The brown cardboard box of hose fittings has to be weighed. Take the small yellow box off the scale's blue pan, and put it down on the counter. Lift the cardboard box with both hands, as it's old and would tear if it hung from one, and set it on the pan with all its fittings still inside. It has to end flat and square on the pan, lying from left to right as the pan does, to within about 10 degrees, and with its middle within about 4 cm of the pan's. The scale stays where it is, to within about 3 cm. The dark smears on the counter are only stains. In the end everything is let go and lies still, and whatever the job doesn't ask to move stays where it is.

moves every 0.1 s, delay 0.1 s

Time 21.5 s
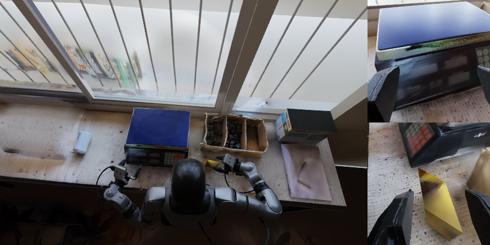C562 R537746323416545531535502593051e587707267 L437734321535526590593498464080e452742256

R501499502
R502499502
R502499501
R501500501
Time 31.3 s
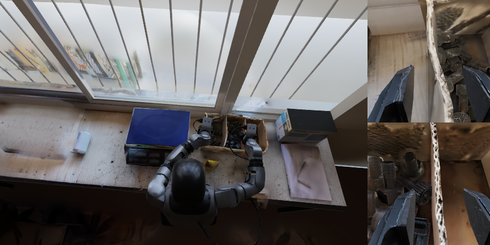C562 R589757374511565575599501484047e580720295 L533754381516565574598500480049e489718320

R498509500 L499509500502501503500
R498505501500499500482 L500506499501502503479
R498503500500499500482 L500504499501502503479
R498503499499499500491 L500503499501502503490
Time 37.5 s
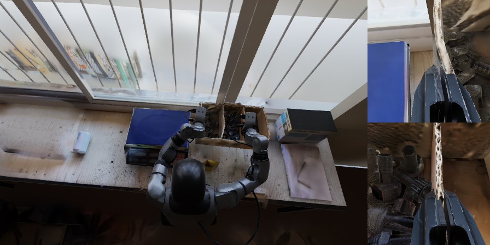C562 R578728375507565576600499492004e581708301 L520725381511564576599503483003e480710326

R478492501499495503497 L485491500499500500498
R481495501499495503497e499493503 L487494499e498501500
R479497501499495503497e499494503 L486497500e498504500
R477499501499495502497 L484499501
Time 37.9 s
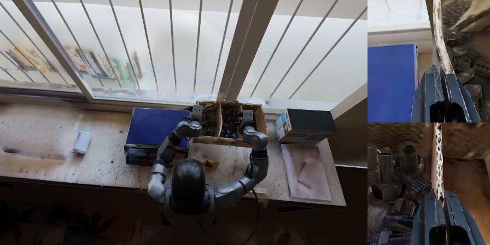C562 R574724376506564576600498494004e580707304 L516722381510563577599503484003e478709326

R474501502499495503497 L482501501
R474501501499495503497 L481502500498500500498
R474501501498495503497 L482502500
R474501501498495502497 L482502500
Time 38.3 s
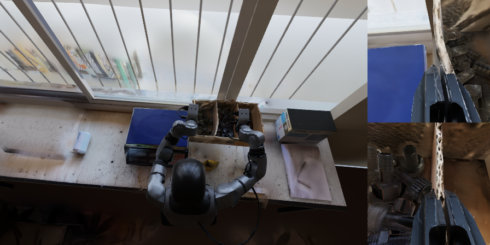C562 R569723377505564577600499495004e579706306 L511720381510563577599503485003e476710326

R474501501499495502497 L482503500
R477502500499495502497 L485504499
R477502499499495502497 L485504499e494506499
R476501500499496502497 L484504500e493506499
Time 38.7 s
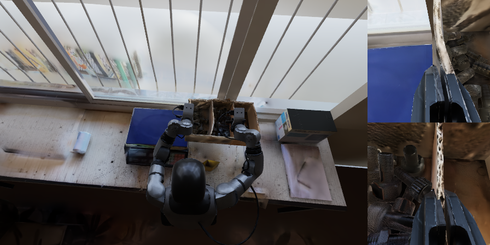C562 R563723378503564577600499497004e577707308 L505720382509563577599503486003e472711326

R474502500499496502497 L481504501
R474501501499496502497 L482504500
R474501500499496502497 L482504500
R474502500499496502497 L482505499
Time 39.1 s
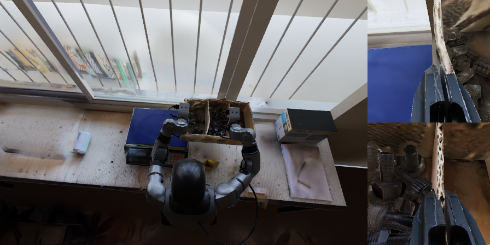C562 R558723379503564577600499497005e575708310 L499720383509564577599503486003e470712326

R474502500499496502497 L482505499
R477502500499496502497 L485505499499501500498
R477501500499496502497e486507510 L485504499
R476501500499496502497e484507510 L484504499
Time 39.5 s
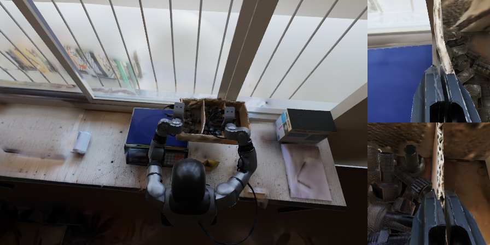C562 R552723379503564577600499497005e572709313 L494720383509563577599503486003e466712326

R474501500499496502497 L482504499
R475500499499496501497 L484504499e481496496
R474501499499496501497 L483505499e480496496
R474502499499496501497 L483505499498502500498
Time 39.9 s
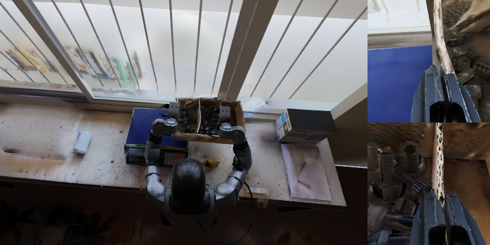C562 R546723380502564577600500497005e567711316 L488720384509563577599503486003e462712325

R475503499499496501497 L484505499498502500498
R477502499499496501497 L485506498497502500498
R477502499498496500497 L485506498497502500498
R475502499499496500497 L483506498497501500498
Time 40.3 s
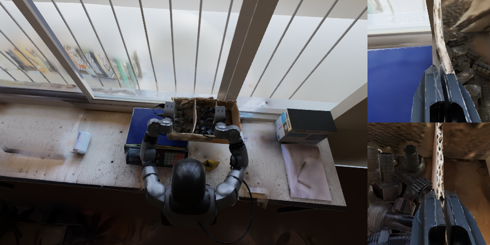C562 R541723380502564577600500497005e564712318 L483719384508563577599504486003e457710324

R474503498498496501497 L482507498497501499498
R474503498499496501497 L482508498497501499498
R473502499499496501497e482504506 L482506498497501499498
R473502499499496501497e481504506 L481506498497501499498
